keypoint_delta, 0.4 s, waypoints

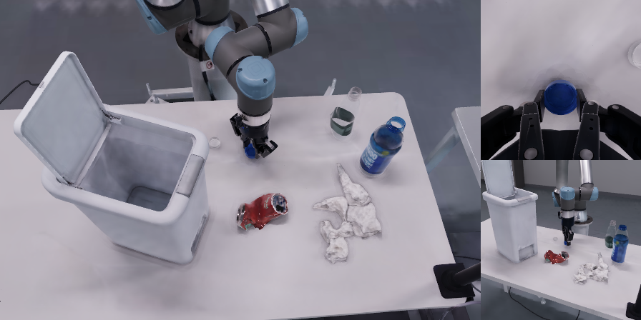R 35 925 535, 0 100 0, -71 0 71, 39. Camera 953, 0 88 48, 100 0 0

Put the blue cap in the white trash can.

R461395454488497507542501451
